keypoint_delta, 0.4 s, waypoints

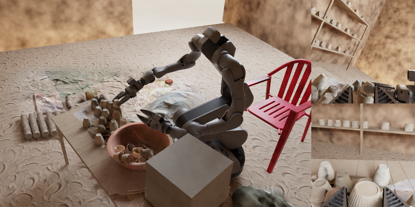R -289 1164 1717, -73 32 -60, -64 0 77, 52. L -100 1089 1477, -77 -4 63, 58 -45 68, 31. Camera 1310, 0 56 83, 100 0 0

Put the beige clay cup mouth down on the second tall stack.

R501519500497499503503499496 L500500500503498503497502497
